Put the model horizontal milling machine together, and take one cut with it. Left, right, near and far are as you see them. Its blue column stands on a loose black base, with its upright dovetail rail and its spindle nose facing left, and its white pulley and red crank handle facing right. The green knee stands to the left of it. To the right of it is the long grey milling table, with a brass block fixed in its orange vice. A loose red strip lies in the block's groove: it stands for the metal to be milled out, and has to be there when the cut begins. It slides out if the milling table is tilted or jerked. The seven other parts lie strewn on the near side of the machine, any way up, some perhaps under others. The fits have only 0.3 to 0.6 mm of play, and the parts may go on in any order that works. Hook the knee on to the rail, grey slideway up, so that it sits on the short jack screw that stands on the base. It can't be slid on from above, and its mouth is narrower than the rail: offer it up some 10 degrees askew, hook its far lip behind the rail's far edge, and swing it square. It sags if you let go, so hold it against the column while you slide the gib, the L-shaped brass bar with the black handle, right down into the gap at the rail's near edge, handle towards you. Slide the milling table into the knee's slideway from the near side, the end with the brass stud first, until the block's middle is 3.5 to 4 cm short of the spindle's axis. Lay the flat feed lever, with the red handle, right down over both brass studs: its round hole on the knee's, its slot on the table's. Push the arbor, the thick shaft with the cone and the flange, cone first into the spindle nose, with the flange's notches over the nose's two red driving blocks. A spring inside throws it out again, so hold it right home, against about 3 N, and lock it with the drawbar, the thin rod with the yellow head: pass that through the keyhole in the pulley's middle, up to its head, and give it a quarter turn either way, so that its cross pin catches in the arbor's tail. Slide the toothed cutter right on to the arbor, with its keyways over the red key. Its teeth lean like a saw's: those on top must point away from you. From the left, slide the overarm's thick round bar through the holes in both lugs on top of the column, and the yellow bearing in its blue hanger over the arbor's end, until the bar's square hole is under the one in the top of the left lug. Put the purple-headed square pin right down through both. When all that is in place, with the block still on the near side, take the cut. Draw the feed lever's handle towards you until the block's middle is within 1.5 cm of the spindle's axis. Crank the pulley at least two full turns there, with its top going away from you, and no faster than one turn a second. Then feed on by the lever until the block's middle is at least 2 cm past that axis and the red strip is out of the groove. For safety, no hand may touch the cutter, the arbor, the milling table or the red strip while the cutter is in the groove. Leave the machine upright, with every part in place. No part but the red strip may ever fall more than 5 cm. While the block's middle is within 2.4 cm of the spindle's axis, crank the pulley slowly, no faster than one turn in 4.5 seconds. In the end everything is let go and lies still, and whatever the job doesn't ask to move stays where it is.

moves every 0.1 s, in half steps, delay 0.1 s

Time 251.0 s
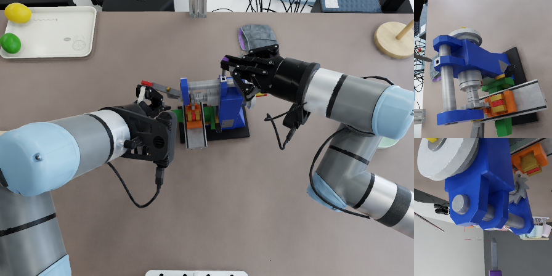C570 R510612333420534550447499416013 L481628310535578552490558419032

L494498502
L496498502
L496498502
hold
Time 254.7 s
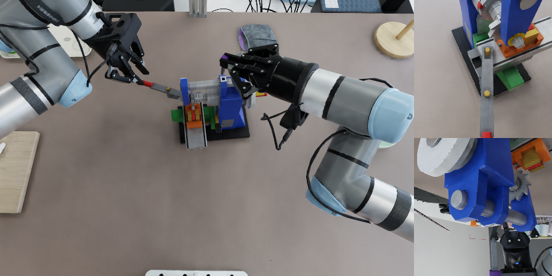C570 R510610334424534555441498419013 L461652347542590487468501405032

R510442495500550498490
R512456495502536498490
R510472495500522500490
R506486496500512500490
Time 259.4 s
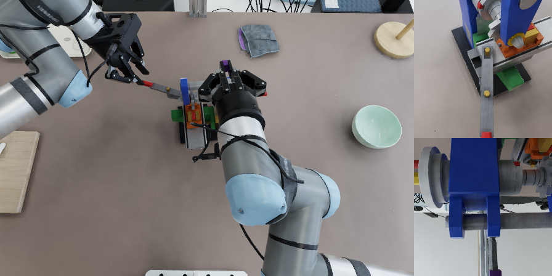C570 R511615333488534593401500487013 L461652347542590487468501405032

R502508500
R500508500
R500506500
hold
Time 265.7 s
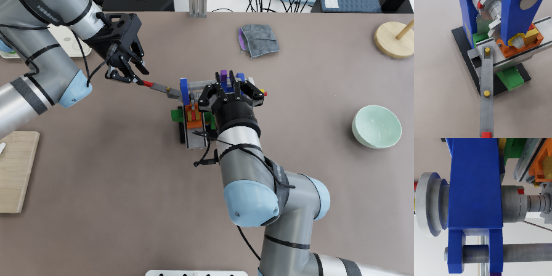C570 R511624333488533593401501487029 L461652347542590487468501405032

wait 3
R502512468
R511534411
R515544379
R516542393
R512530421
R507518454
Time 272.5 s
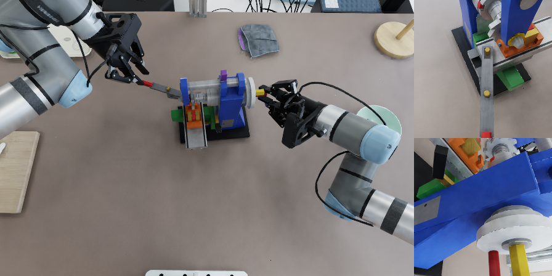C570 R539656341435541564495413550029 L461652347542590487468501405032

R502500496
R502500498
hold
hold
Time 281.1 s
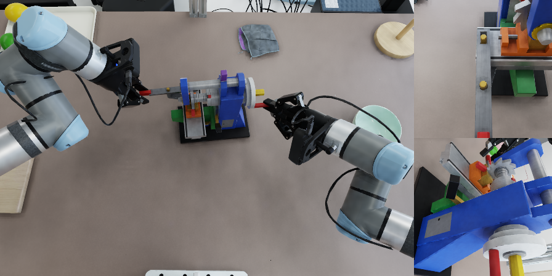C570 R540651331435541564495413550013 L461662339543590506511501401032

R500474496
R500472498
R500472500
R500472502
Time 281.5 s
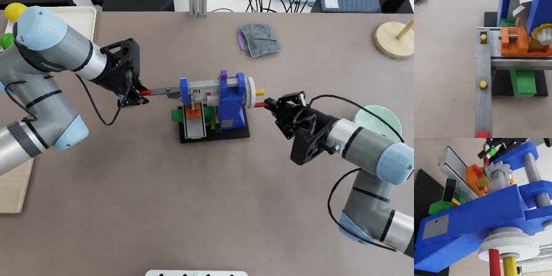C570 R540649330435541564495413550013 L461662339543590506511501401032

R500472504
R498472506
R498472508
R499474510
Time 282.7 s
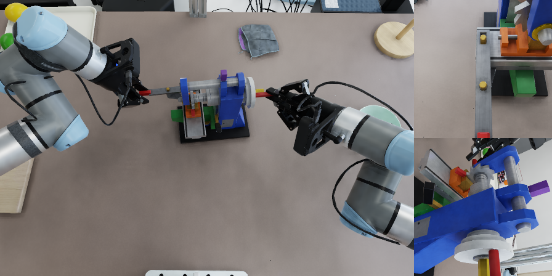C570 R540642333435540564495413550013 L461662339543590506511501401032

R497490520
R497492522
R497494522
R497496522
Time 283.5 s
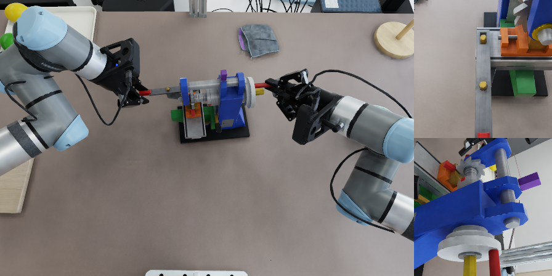C570 R539640339435540565495413549013 L461662339543590506511501401032

R499506520
R499508520
R499510520
R499512518
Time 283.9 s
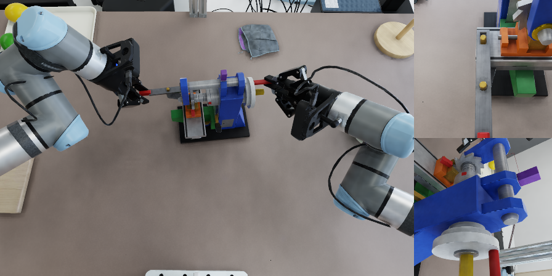C570 R539640341435540564495413549013 L461662339543590506511501401032

R499514518
R499516516
R499516516
R499518514
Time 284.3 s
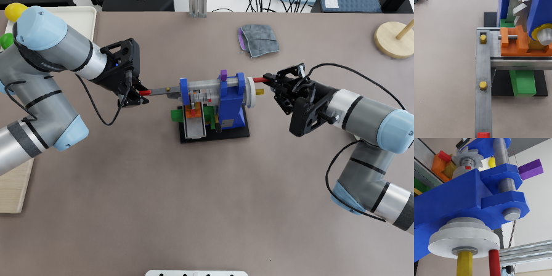C570 R539642344435540565495413549013 L461662339543590506511501401032

R499520512
R501520510
R500522508
R500522506
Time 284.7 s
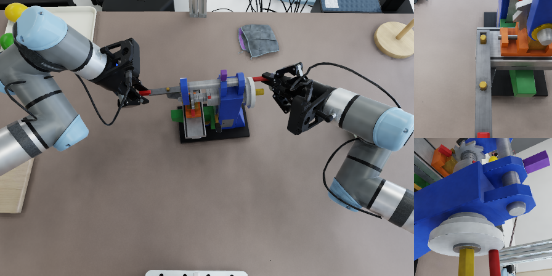C570 R539644345435540565495413549013 L461662339543590506511501401032

R500522506
R500524504
R500524502
R502524500
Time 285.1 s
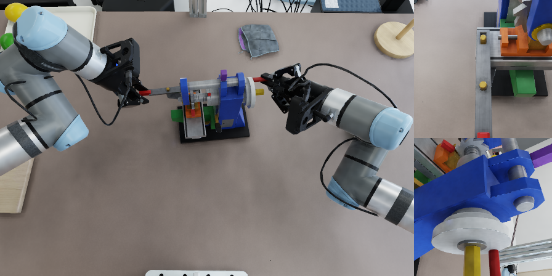C570 R538646346435540564495413549013 L461662339543590506511501401032

R502524498
R502524496
R502524494
R502524492
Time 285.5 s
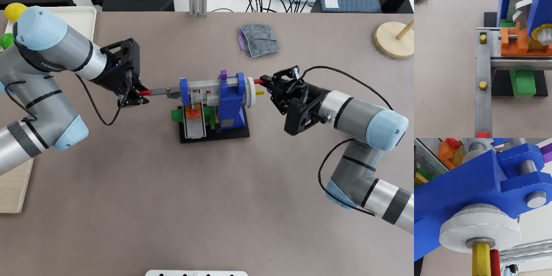C570 R538649346435540564495413550013 L461662339543590506511501401032

R501522490
R501522490
R501520488
R501518486
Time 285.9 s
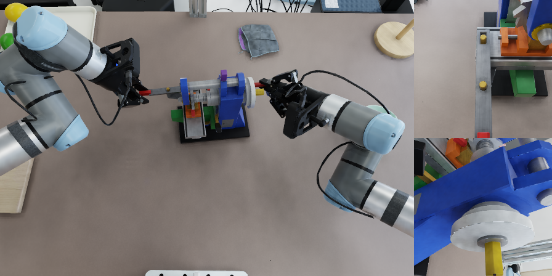C570 R539652346435541564495413550013 L461662339543590506511501401032

R503518486
R501514488
R501512486
R501510486
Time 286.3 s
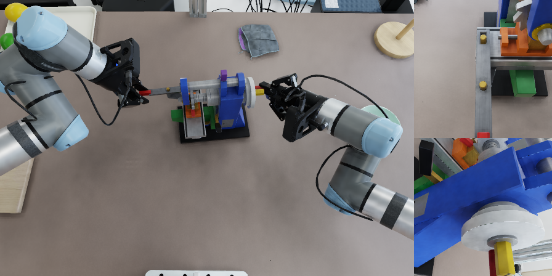C570 R539654344435540564495413550013 L461662339543590506511501401032

R501510486
R501510486
R501508486
R501508486
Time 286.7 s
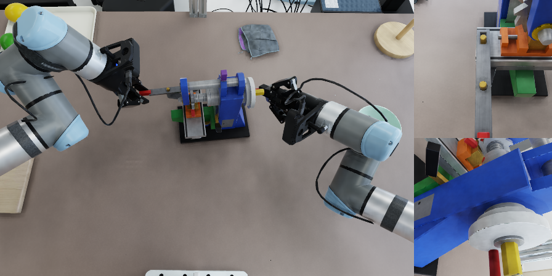C570 R539655343435540564495413550013 L461662339543590506511501401032

R501506488
R501506488
R501504488
R501504488
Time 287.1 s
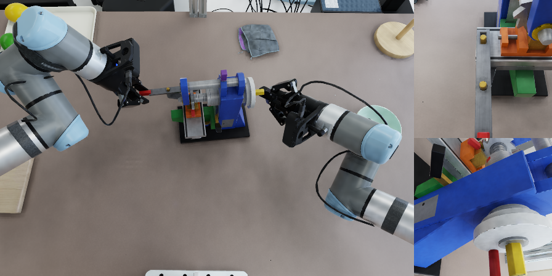C570 R539655342435540564495413549013 L461662339543590506511501401032

R501504488
R501504490
R501502490
R501502490
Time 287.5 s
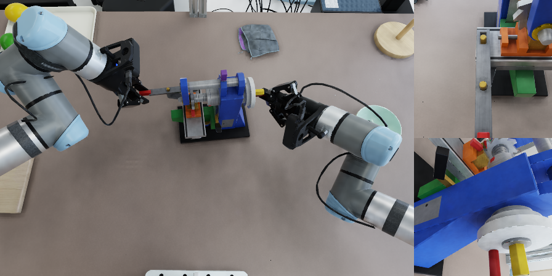C570 R539656341435540564495413550013 L461662339543590506511501401032

R501502490
R501502490
R501502490
R501502490
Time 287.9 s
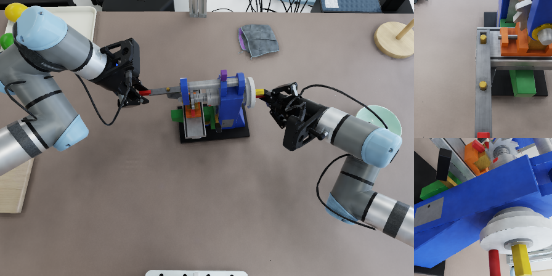C570 R539656340435540564495413550013 L461662339543590506511501401032

R501502490
R502500492
R502500494
R502500496
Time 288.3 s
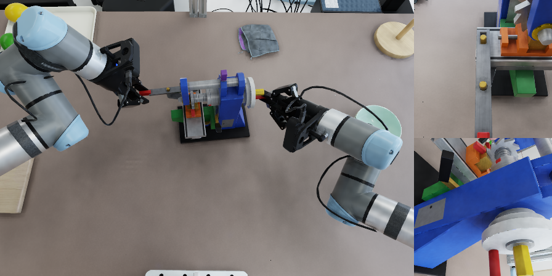C570 R539656339435540564495413550013 L461662339543590506511501401032

hold
hold
R502500492
R501500488
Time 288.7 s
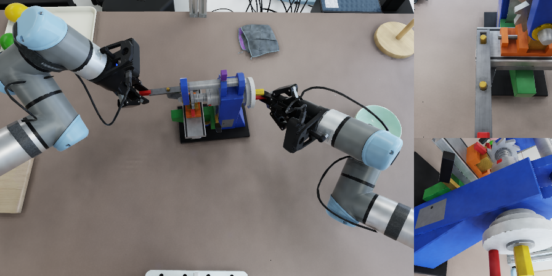C570 R539656339435540564495413550013 L461662339543590506511501401032

R501498484
R503498480
R503496480
R503494480
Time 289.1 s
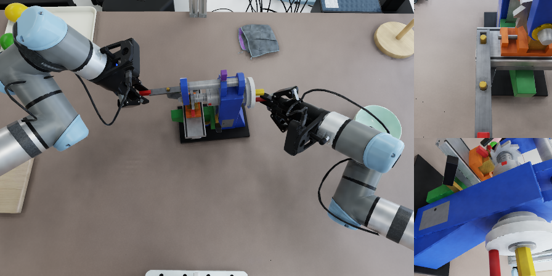C570 R540656337435541564495413550013 L461662339543590506511501401032

R503492480
R503492480
R503490482
R501488482
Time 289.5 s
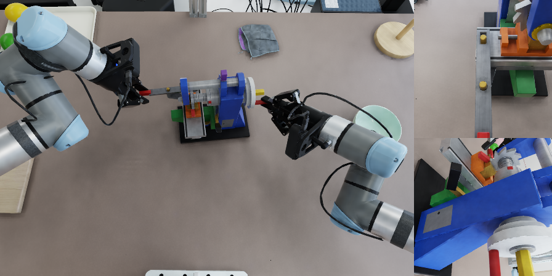C570 R540655334435541564495413550013 L461662339543590506511501401032

R501486482
R501486484
R501484484
R501482486
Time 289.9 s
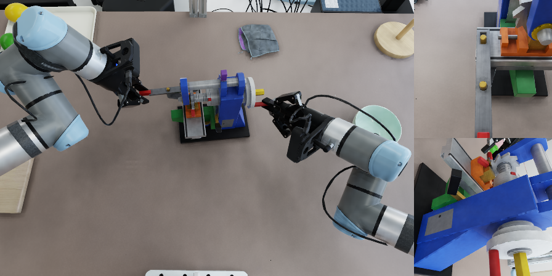C570 R540654332435540564495413550013 L461662339543590506511501401032

R501482488
R501480488
R501480490
R502480492
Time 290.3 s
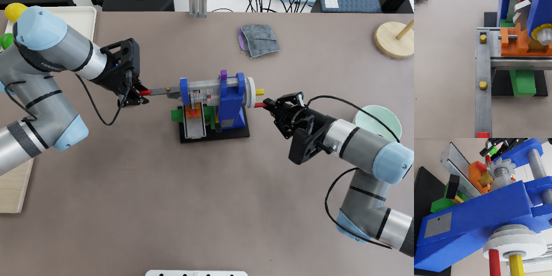C570 R540651331435540564495413550013 L461662339543590506511501401032

R500480494
R500480496
R500478498
R500476500
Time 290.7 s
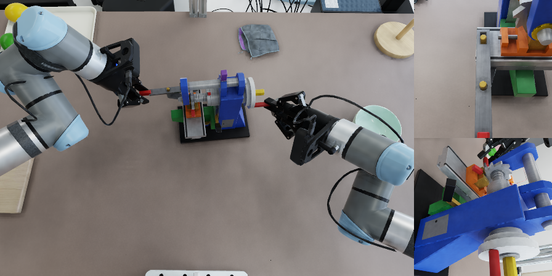C570 R540649330435541564495413550013 L461662339543590506511501401032

R500476502
R500476504
R498476506
R498476508
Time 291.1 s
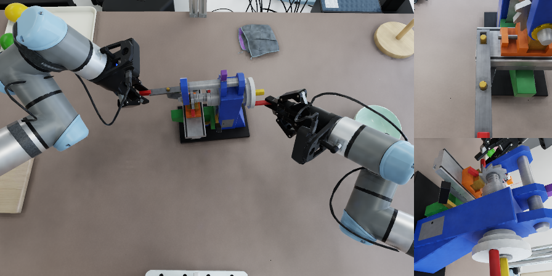C570 R540647330435541564495413550013 L461662339543590506511501401032

R499476510
R499478512
R499478514
R499478516
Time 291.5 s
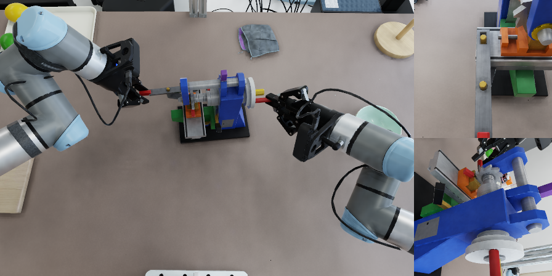C570 R540644331435541564495413550013 L461662339543590506511501401032

R499480518
R497480520
R497482520
R497484522
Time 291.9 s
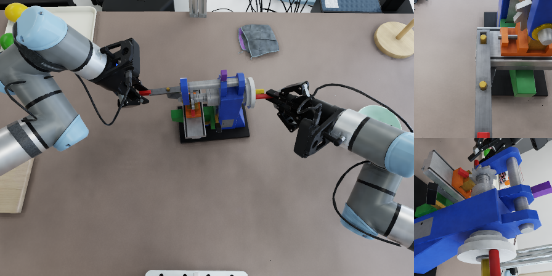C570 R540642332435541564495413550013 L461662339543590506511501401032

R497486522
R497488524
R497490524
R497492524
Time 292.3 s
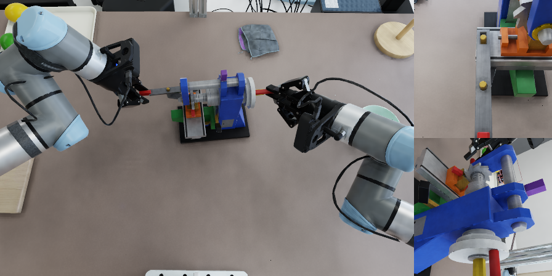C570 R540641335435541564495413550013 L461662339543590506511501401032

R497496524
R497496526
R497500526
R497502526
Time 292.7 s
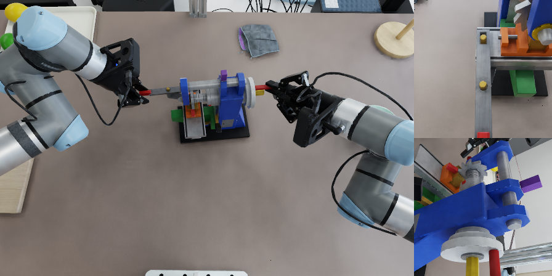C570 R540640337435541564495413550013 L461662339543590506511501401032

R497504524
R497506524
R497508524
R497510522
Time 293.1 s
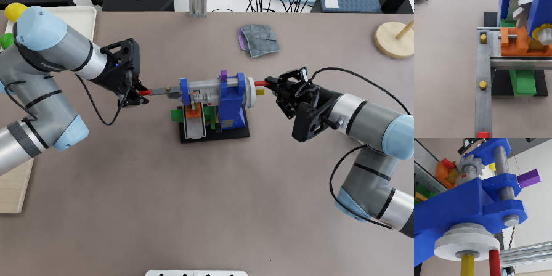C570 R539640340435540564495413549013 L461662339543590506511501401032

R497512522
R497512520
R497514518
R499516518
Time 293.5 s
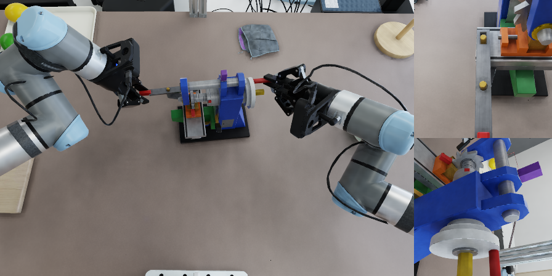C570 R539641343435540564495413549013 L461662339543590506511501401032

R499518516
R499520516
R499520514
R499522512
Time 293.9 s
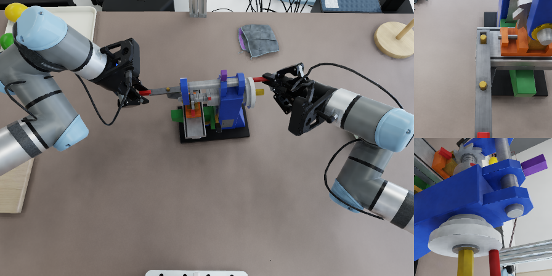C570 R539643344435540564495413549013 L461662339543590506511501401032

R499522510
R498524508
R500524506
R500524504
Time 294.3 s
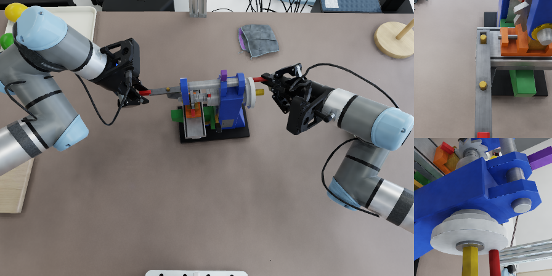C570 R539645346435540564495413549013 L461662339543590506511501401032

R500524502
R500526500
R500526498
R500524498
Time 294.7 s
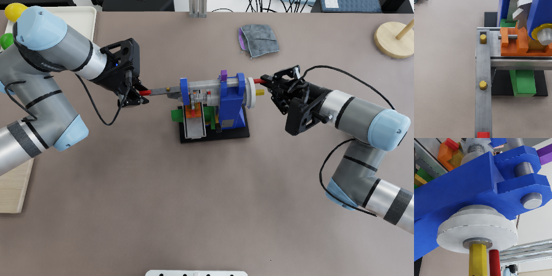C570 R539648346435540564495413550013 L461662339543590506511501401032

R500524496
R500522494
R502522492
R501520490
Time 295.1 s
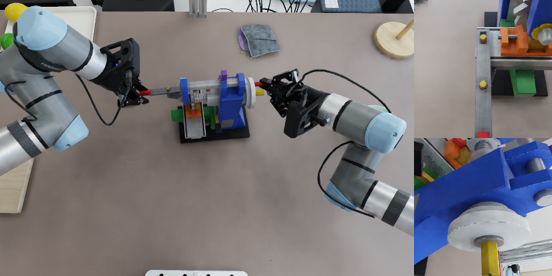C570 R539651346435541564495413550013 L461662339543590506511501401032

R501518490
R501518488
R501516486
R501516484
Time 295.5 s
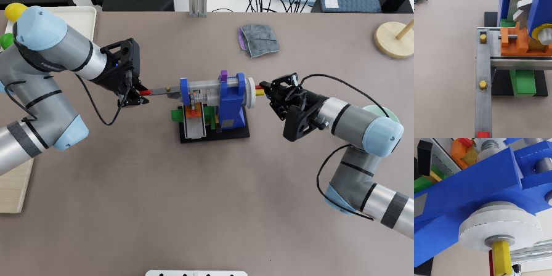C570 R539653344435541564495413550013 L461662339543590506511501401032

R501514484
R501512482
R501510486
R501508486
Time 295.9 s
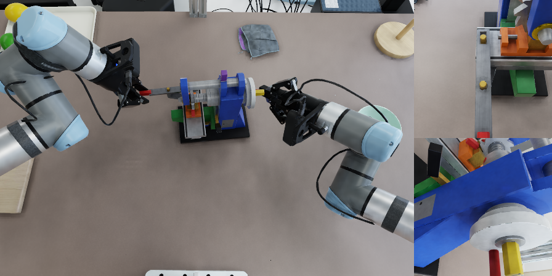C570 R539655342435541564495413550013 L461662339543590506511501401032

R501506486
R501506488
R501504488
R501504488
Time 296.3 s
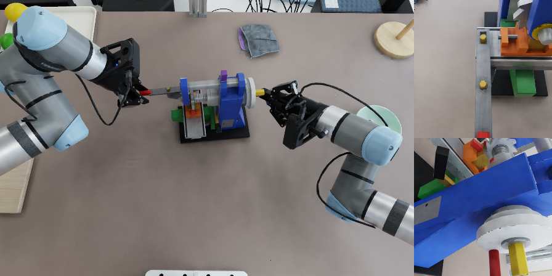C570 R539656341435541564495413550013 L461662339543590506511501401032

R501502488
R501502490
R501502490
R502500492
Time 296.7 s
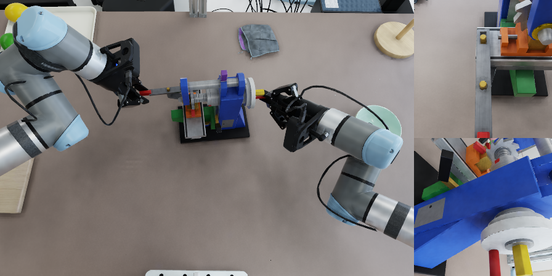C570 R539656339435541564495413550013 L461662339543590506511501401032

R502500492
R502500492
R502500492
R500500494
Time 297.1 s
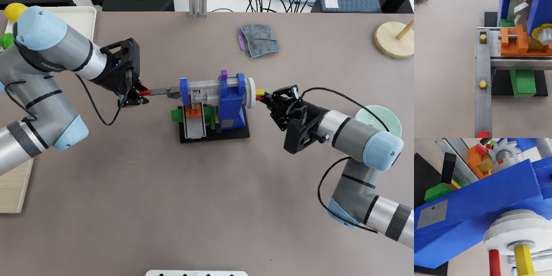C570 R539656338435541564495413550013 L461662339543590506511501401032

R500500494
R500500494
R500498494
R502498492
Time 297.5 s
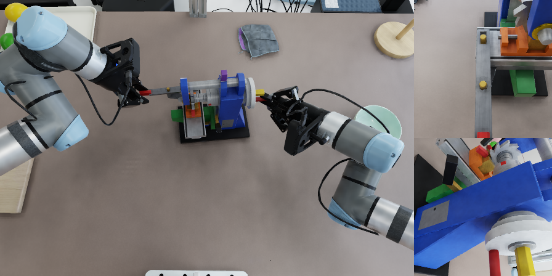C570 R540656337435541564495413550013 L461662339543590506511501401032

R502498492
R502498492
R500498496
hold
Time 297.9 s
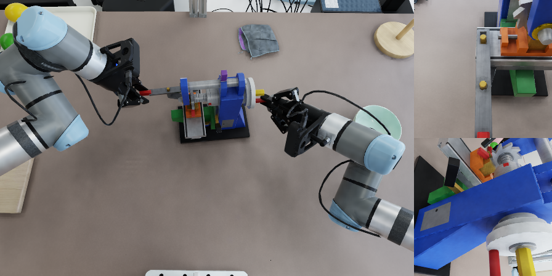C570 R540656336435541564495413550013 L461662339543590506511501401032

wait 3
L502500496500490500500
L503500490498480500500
L505500486498470500500
L509502479498466500500
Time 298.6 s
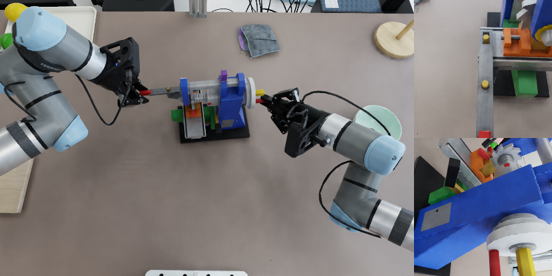C570 R540656336435541564495413550013 L461662339543590507514501401032

L507502482498472500500
L507502482500472500500
L507502482500474500500
L507502484500476500500
